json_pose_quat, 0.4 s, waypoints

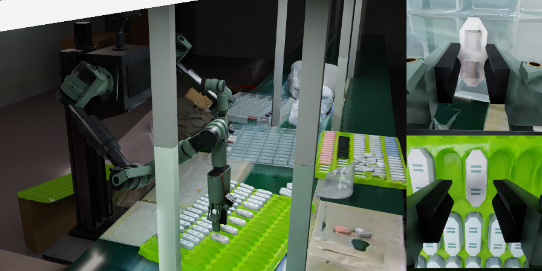R 555 -468 78, 1 3 -100, -18 -98 -3, 34. L 332 293 38, -2 24 -97, 8 -97 -24, 20. Camera 938 -1677 846, -32 88 -34, 94 34 0
{"right": {"position": [0.555, -0.468, 0.078], "rotation": [0.017, -0.996, 0.090, -0.005], "gripper": 0.034}, "left": {"position": [0.332, 0.293, 0.038], "rotation": [0.121, -0.992, -0.039, 0.004], "gripper": 0.020}}

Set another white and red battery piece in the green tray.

{"right": {"gripper": 0.035}, "left": {"position": [0.332, 0.292, 0.048], "gripper": 0.016}}
